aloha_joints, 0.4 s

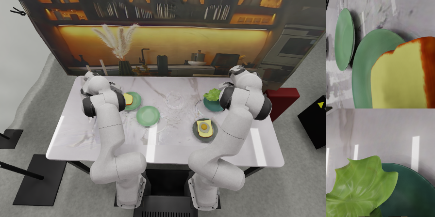R joints -26 44 1 -93 41 118 -7, 621 -414 89, 11 60 -79, 4 -80 -60, 8. L joints 15 63 17 -68 -51 83 -77, 616 373 64, -21 -78 -59, 13 58 -80, 76. Camera -199 -8 1183, 53 3 -85, 2 -100 -2
[0.255, 1.095, 0.296, -1.179, -0.883, 1.443, -1.349, 0.98, -0.457, 0.773, 0.015, -1.623, 0.724, 2.062, -0.129, 0.10]

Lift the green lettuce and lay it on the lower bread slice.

[0.335, 1.161, 0.236, -1.064, -0.927, 1.309, -1.387, 0.99, -0.457, 0.773, 0.015, -1.623, 0.724, 2.062, -0.129, 0.08]
